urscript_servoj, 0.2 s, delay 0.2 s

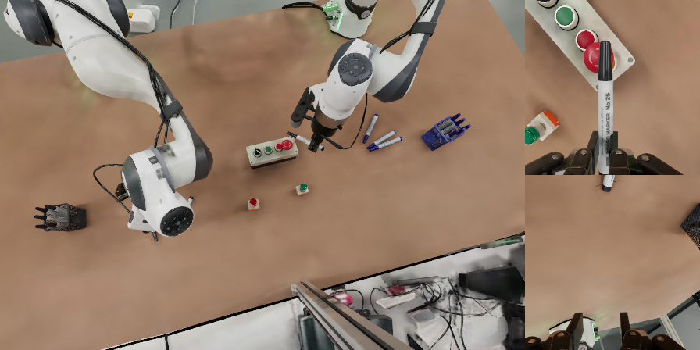R joints 40 51 -32 -65 2 67 -7, 532 -410 192, -57 -49 -66, 39 -87 31, 39. L joints -11 27 -27 -105 16 131 86, 545 153 146, 3 -5 -100, -76 65 -6, 13. Camera 827 -93 951, -26 7 -96, 24 97 0
servoj([0.6940, 0.8886, -0.5624, -1.1408, 0.0298, 1.1631, -0.1278]) # right
rq_move(140) # right
servoj([-0.1853, 0.4747, -0.4759, -1.8297, 0.2862, 2.2880, 1.5081]) # left
rq_move(216) # left

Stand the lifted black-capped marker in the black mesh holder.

servoj([0.7512, 0.7509, -0.5877, -1.3003, 0.2056, 1.2641, 0.1530]) # right
rq_move(139) # right
servoj([-0.2882, 0.4546, -0.4551, -1.8455, 0.2667, 2.3147, 1.1737]) # left
rq_move(254) # left
